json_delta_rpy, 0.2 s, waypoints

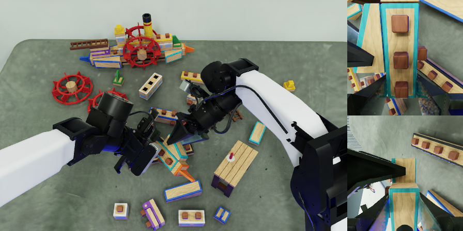R 335 -12 138, -31 70 -65, 32 -56 -76, 31. L 340 35 118, 32 -55 -77, -53 56 -63, 31. Camera 5 -8 708, 58 0 -81, 1 -100 0

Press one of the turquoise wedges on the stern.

{"right": {"position": {"x": 1.2, "y": -0.9, "z": 1.8}, "rotation": {"roll": -0.3, "pitch": 0.0, "yaw": 0.1}, "grip": 0.00}, "left": {"position": {"x": -0.7, "y": 0.0, "z": -1.2}, "rotation": {"roll": 0.0, "pitch": 0.0, "yaw": -0.1}, "grip": 0.00}}
